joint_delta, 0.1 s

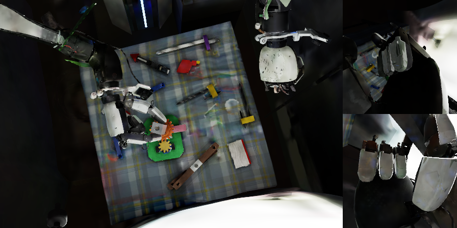R joints -34 -74 55 68 68 -41, 508 -46 146, 51 81 30, -86 48 15, 24, tips 39 99 71, 40 48 77, 22 77 8, 37 76 -6, 51 75 -20. L joints 14 -36 45 49 35 39, 427 316 132, -8 2 -100, 98 -18 -8, 29, tips 45 -96 68, 42 -41 69, 27 -70 9, 41 -69 -5, 55 -66 -17. Camera 666 -52 1104, -19 5 -98, 23 97 0

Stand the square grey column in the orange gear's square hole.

R499500501499497502484t500500500i500500500 L500500500500500500505i500499500
